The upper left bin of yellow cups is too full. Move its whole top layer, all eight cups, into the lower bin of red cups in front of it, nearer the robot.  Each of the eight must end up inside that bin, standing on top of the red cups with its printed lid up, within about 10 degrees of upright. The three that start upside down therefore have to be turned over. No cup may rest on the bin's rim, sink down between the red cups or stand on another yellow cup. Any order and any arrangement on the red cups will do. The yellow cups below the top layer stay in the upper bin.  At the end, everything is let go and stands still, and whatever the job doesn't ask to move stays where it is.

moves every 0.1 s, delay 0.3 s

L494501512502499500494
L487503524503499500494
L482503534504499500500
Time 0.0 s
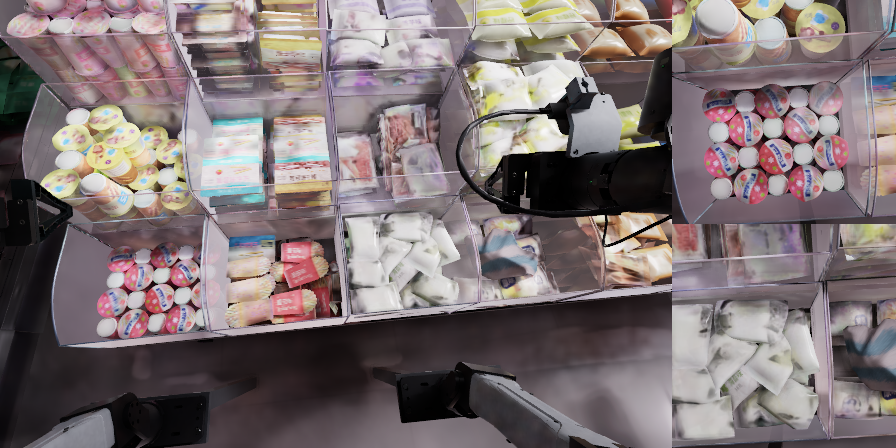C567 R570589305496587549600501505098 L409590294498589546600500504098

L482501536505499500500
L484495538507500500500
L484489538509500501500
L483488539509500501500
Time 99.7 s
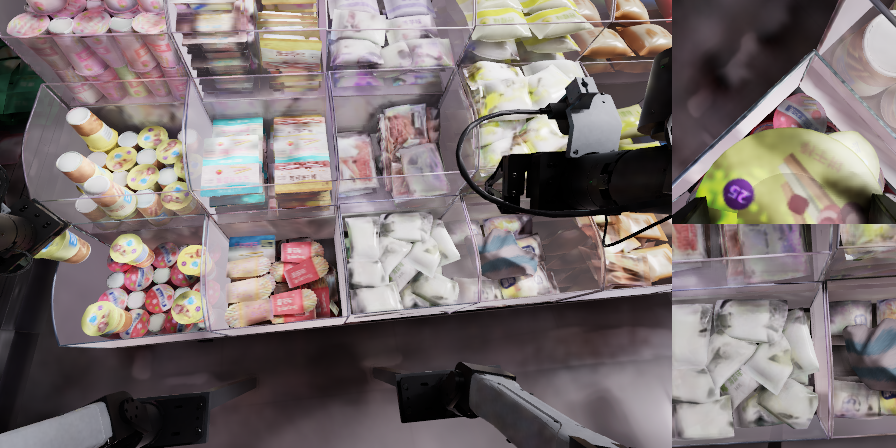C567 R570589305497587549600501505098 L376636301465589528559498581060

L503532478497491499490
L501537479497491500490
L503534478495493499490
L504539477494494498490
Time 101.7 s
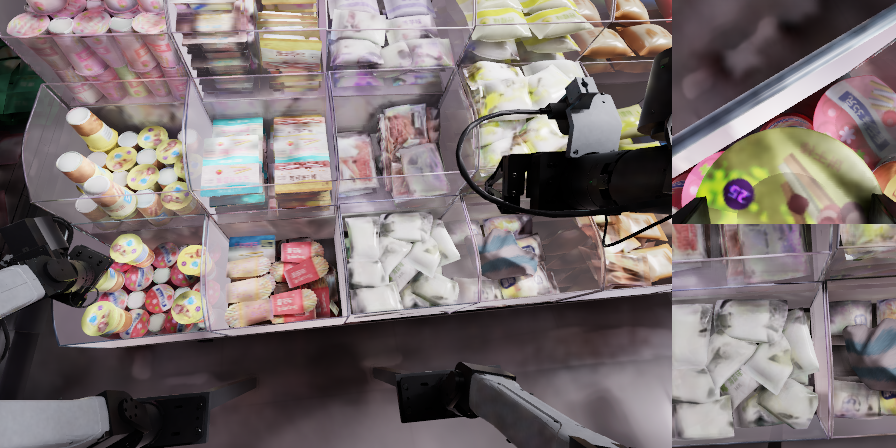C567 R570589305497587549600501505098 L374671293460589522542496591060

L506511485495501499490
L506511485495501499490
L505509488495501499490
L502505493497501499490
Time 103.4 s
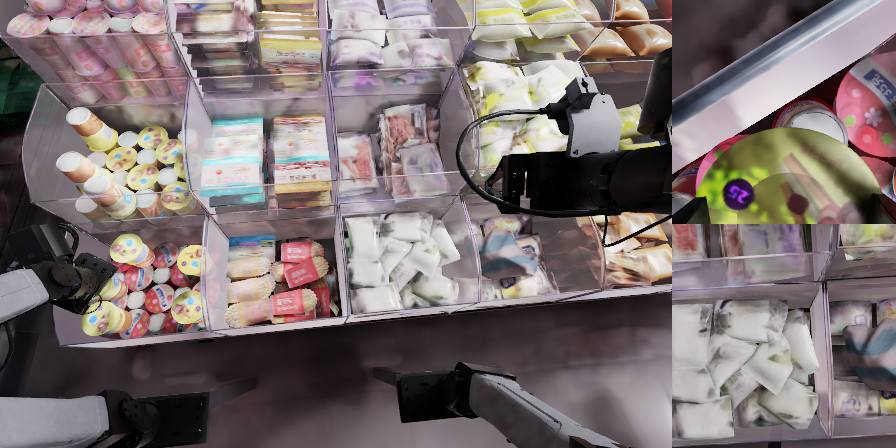C567 R570589305497587549600501505098 L375674289461590519543499590060

L499497504
L498496505
L498497504
L498492506
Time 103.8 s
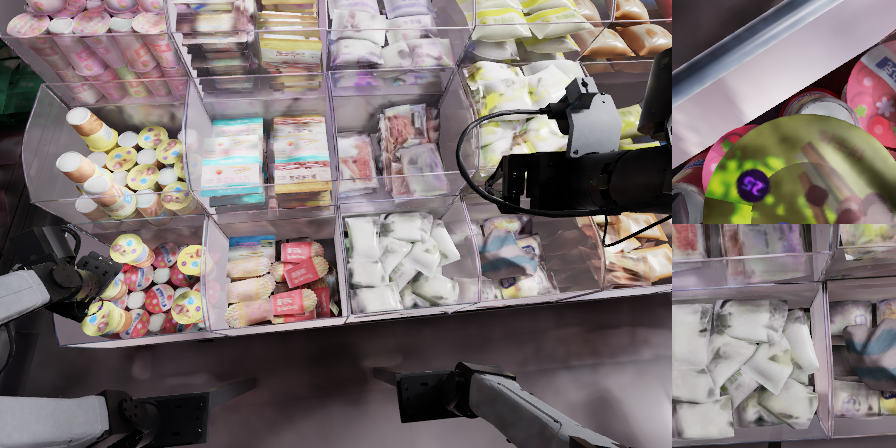C567 R570589305497587549600501505098 L376675288462591517542500591081

L498488508
L498479509
L497469513503500502500
L497454518506501503500
L499444522507503504500
L504437533508510504500
L507435543508516504500
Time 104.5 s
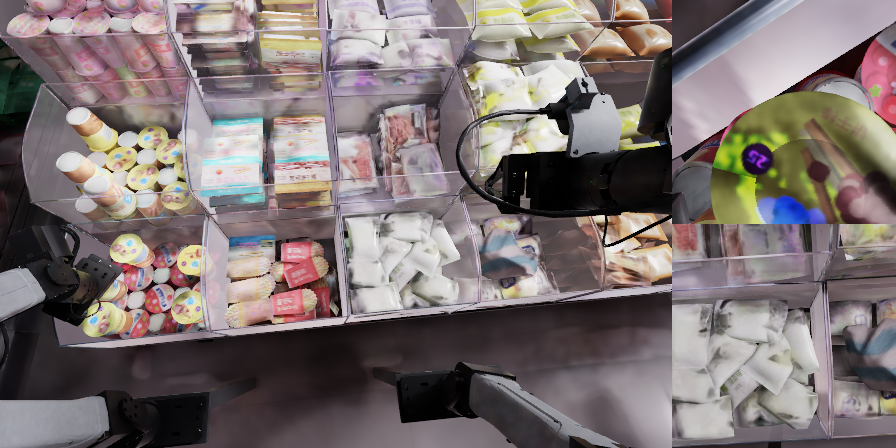C567 R570589305497587549600501505098 L377671285465593512543504590081

L510434551507520503500
L513434553506523502500
L515434554507524501500
L517436552506525500500
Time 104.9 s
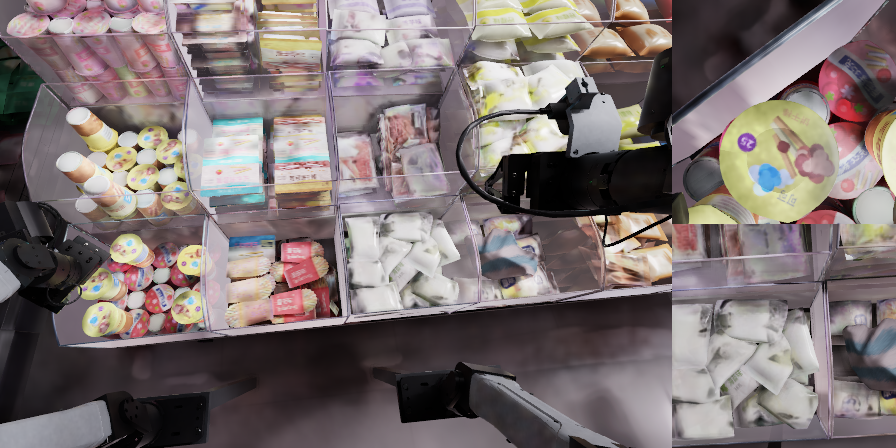C567 R570589305497587549600501505098 L379657291465592516550504586081

L519445549505527499500
L520454546504528499500
L521466540503529499500
L522472538503530499500
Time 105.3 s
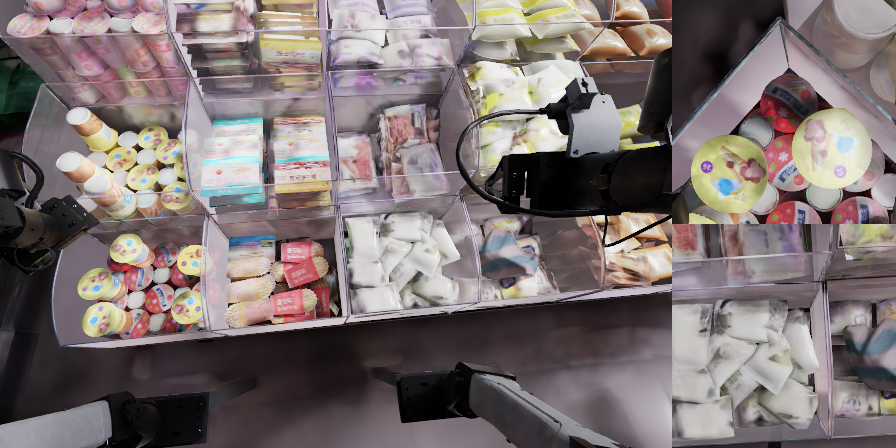C567 R570589305497587549600501505098 L382637305469591526568503573081

L521479534502530498500
L521484532502530498500
L519489530502531498500
L518491529503530498500
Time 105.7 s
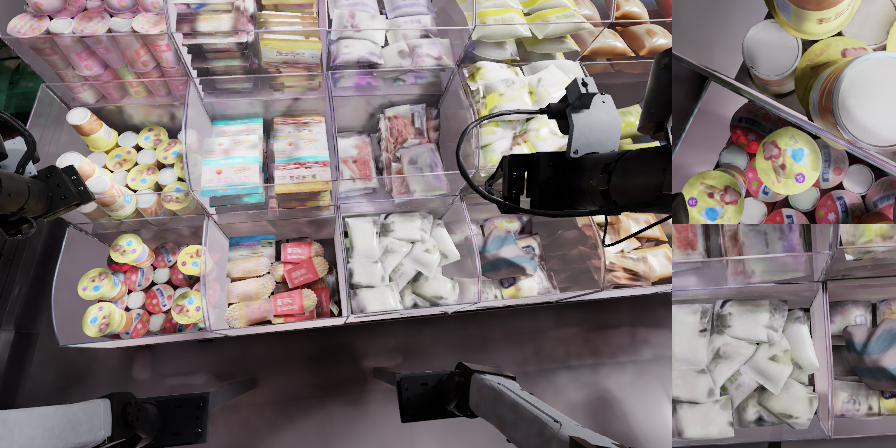C567 R570589305497587549600501505098 L386628316477591533585503553081

L515491523503523498500
L509493519503517498500
L504493517504511498500
L501494516504508498500
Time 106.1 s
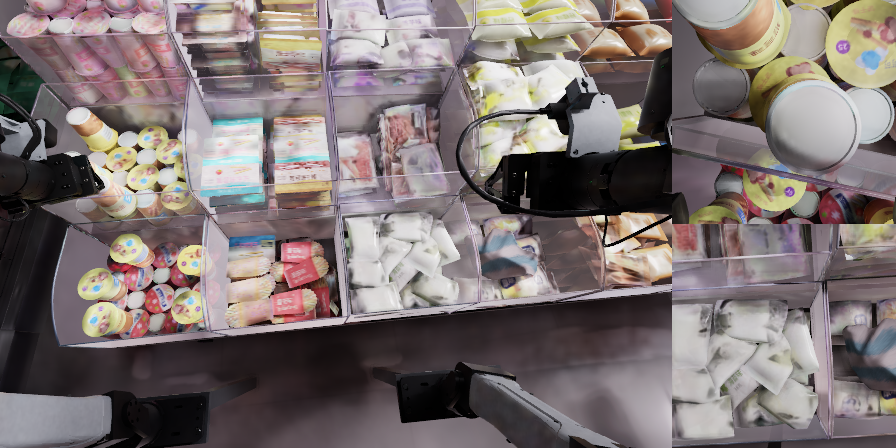C567 R570589305497587549600501505098 L390627323488592537596502527081

L500494516504507498500
L498493516504506499500
L496493515504505499500
L497493514504504499500
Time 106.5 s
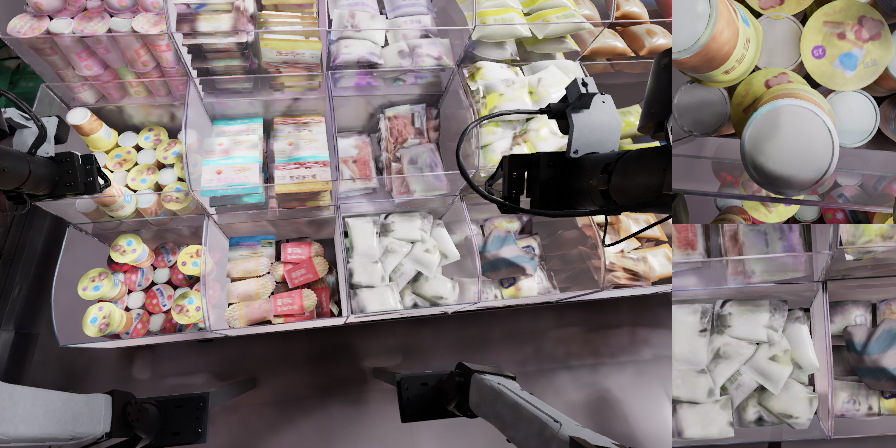C567 R570589305497587549600501505098 L391628326492593537598501519081

L499492513505503498500
L500491511505502498500
L501490511505502498500
L501490511505502499500
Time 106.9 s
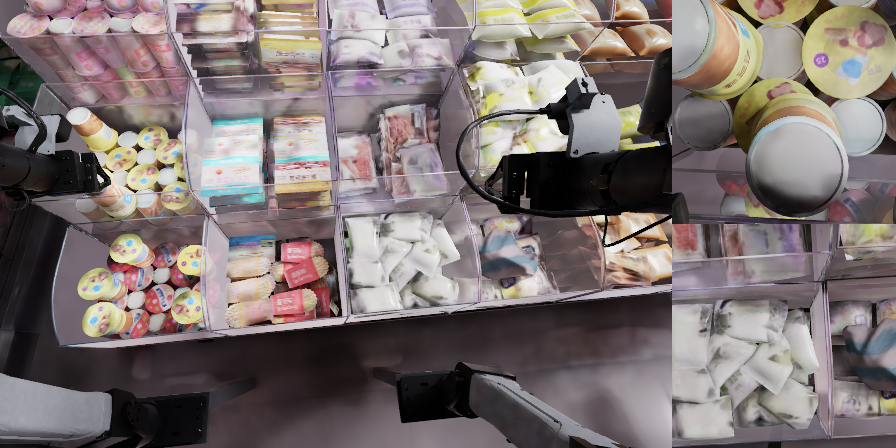C567 R570589305497587549600501505098 L389630327493593537599502515081

L501490511505502499500
L500490511505502499500
L501491508504501499500
L501495505
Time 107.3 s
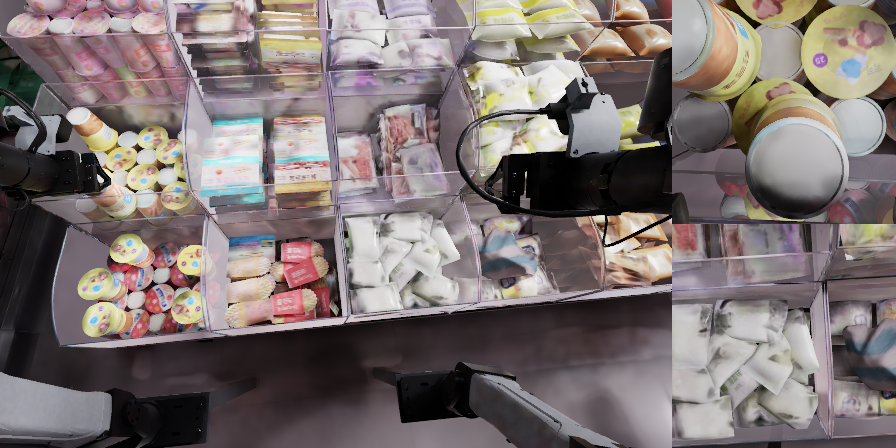C567 R570589305497587549600501505098 L389629328493593537599501515081

L500498502
hold
hold
hold
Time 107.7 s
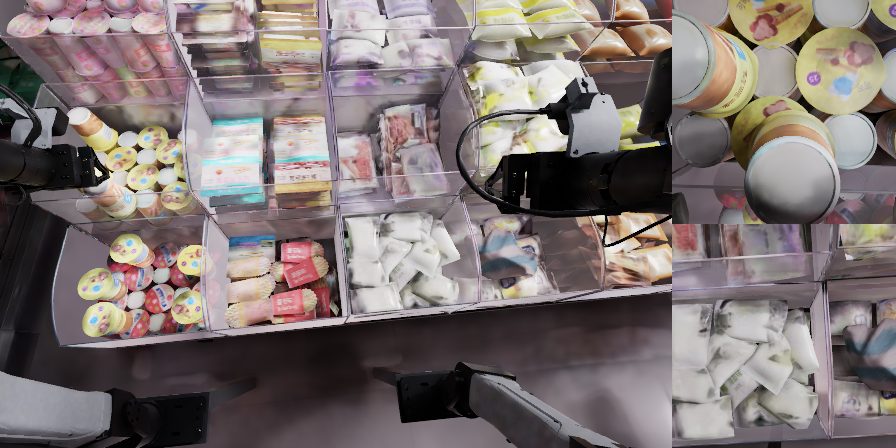C567 R570589305497587549600501505098 L390627330495591540599500513081

L501510500500500500489
L502517499500500500489
L504523494498500499495
L507529489495500498500
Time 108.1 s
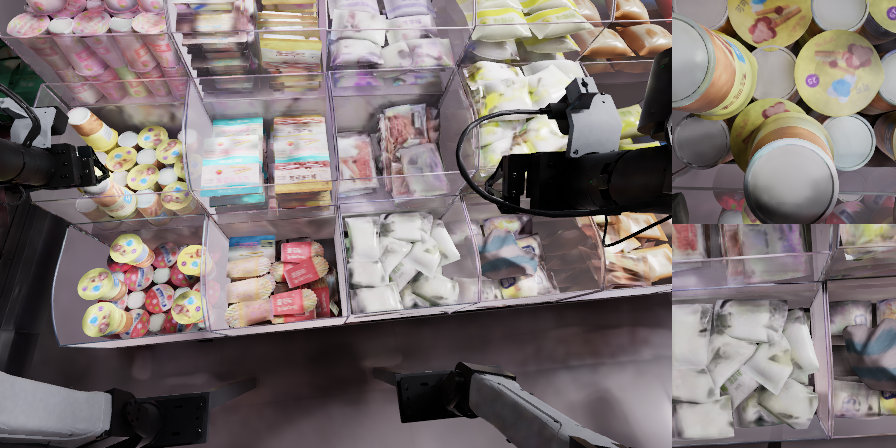C567 R570589305497587549600501505098 L389627330494591541599500513078

L507526491495500498500
L507524492496500498500
L507522492496500498500
L506522491495500498500
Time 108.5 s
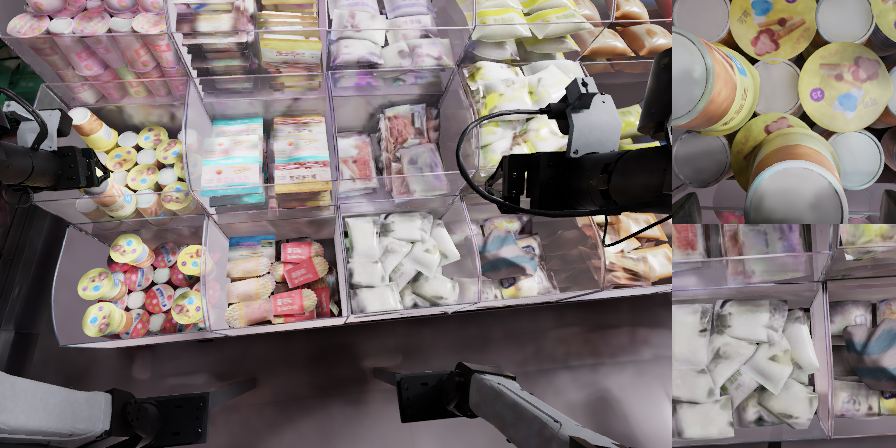C567 R570589305497587549600501505098 L389630332494590544599501513070

L506522492495500498500
L506522493496500498500
L506522493495500498500
L506521493495500498500
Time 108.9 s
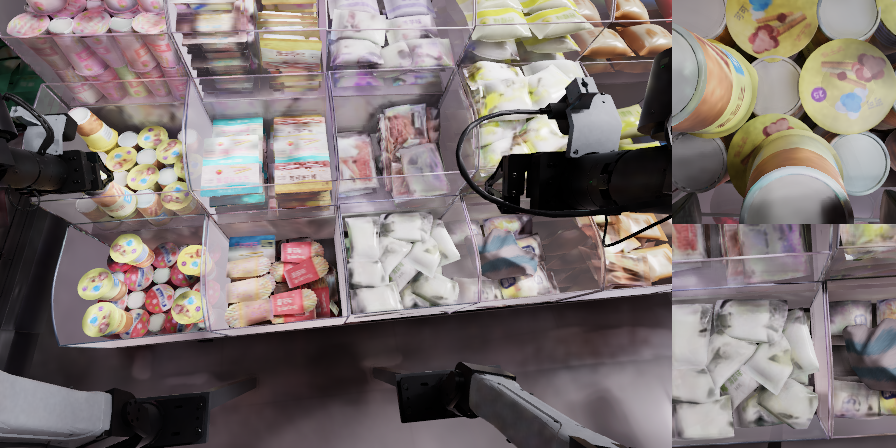C567 R570589305497587549600501505098 L389633332494590544599501513070

L505518493496500498500
L505515492496500498500
L506514491496500498500
L507514491496500498500
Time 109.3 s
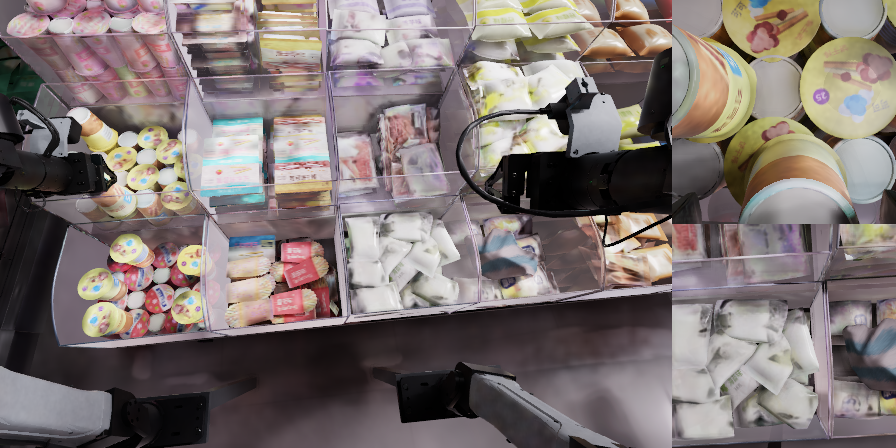C567 R570589305497587549600501505098 L389636333494590544599500513070

L507513491496500499500
L506514491496500499500
L504509493497500499500
L502504496
L501501498
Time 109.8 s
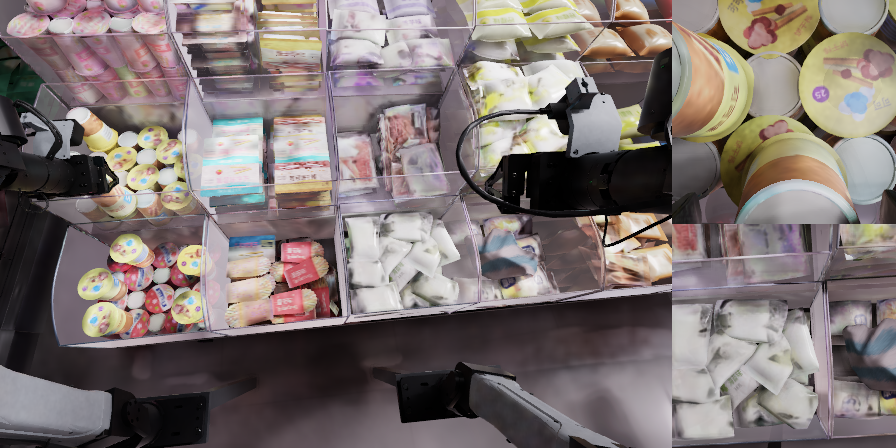C567 R570589305497587549600501505098 L389637332494590543599500513070

L501501498
hold
hold
hold
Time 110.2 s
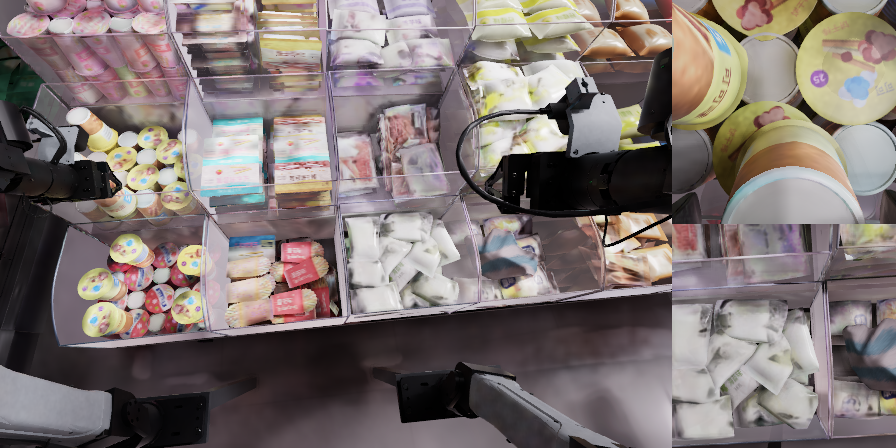C567 R570589305497587549600501505098 L390639331495591541599499513070

L500499500500499500464
L500499500500499500464
L500498500500499500483
L500498500500500500490
L500498500500500500490
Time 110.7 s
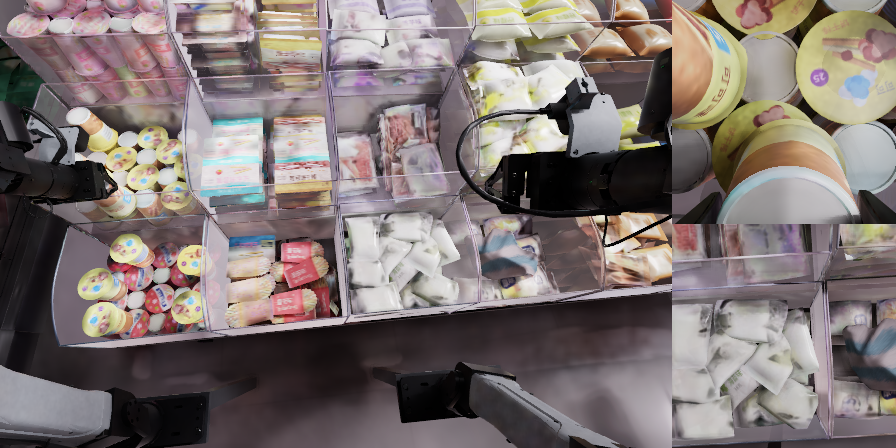C567 R570589305497587549600501505098 L390640331495591541599499513045

L500498500500500500490
R485504500500498507500 L501487507
R470507501499497515500 L502476513
R471507501499497514500 L501476514
R465506500499497517500 L502473516501497501490
R461506500500496519500 L503468517501495501490
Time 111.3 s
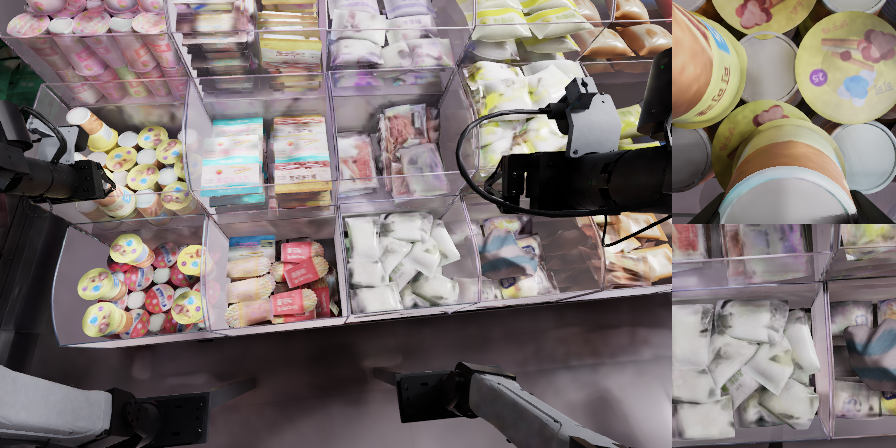C567 R569590305495587549600503506098 L390638331496592540599499513045

R464505498499496518500 L503468518502495501490
R463504497499497519500 L502462517504492502490
R461503498499497520500 L502461513502489501490
R462504497499496519500 L502462512502489501490
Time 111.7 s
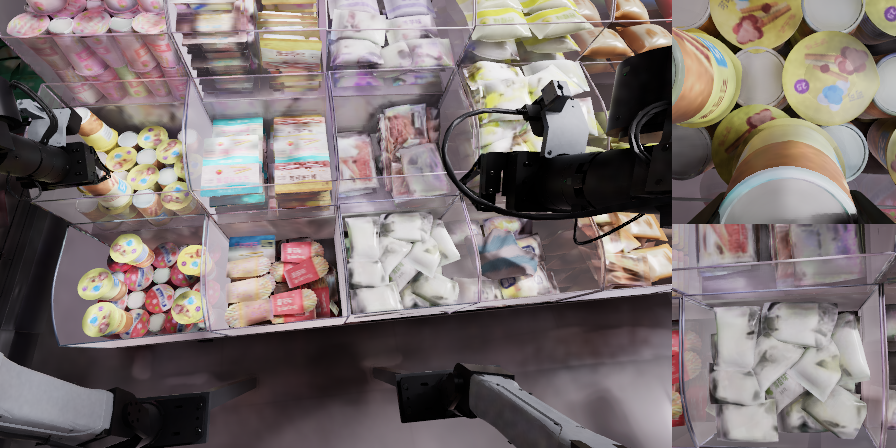C567 R560592306481586548598517509098 L392629333495592538599499515045

R458505497498496521500 L507465502506490497490
R453505497498495523500 L512471489509492493490
R462503495497496519500 L511478487508495493490
R461504494496496520500 L517470484512497490490
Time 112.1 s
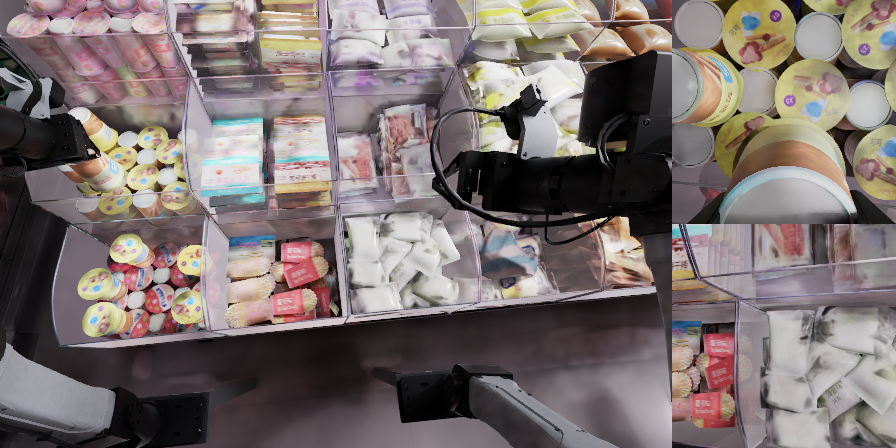C567 R549594308465580548593534513098 L395617336492592539597498525045

R457503497497496522500 L521469484514498487490
R465503494496496518500 L518478487510499489490
R463504493494496519500 L521477488511499487490
R459503496496496520500 L522477487513499486490
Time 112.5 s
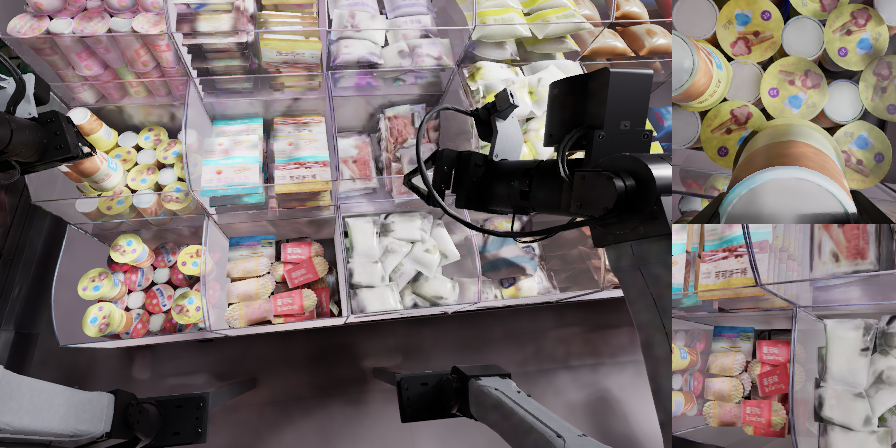C567 R540596309451573548587547517098 L398612331496590544595490529045

R466503494495496516500 L518482488510499488490
R465505492493496517500 L517480489512499487490
R461503496495496519500 L517483489513499485490
R468505493494496516500 L513489490509499487490
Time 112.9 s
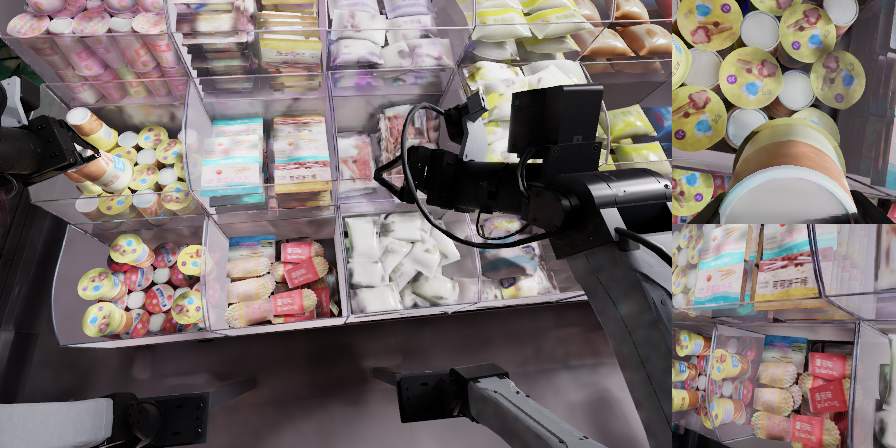C567 R528598311438564546577561520098 L405607326505585552593477529045

R467506492492496516500 L514487490510499486490
R462505497494495518500 L515486492512499485490
R469505494493495514500 L512489491509500488490
R468512494489495514500 L513488491510500486490
